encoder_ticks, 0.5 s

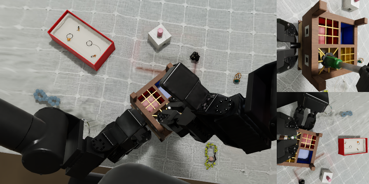R joints -117 -35 134 -135 -113 18 -31, 304 -9 189, 23 42 -88, 87 -49 0, 9. L joints 102 139 39 -123 80 -8 47, 280 50 32, 46 -41 -79, -67 -74 0, 15. Camera 154 39 867, 26 4 -97, 14 -99 0
722,1647,3573,507,764,2257,1698,9,3207,3624,2486,649,2964,1962,2579,15

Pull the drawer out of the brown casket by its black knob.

771,1660,3593,526,815,2230,1686,0,3207,3624,2486,649,2963,1962,2578,0
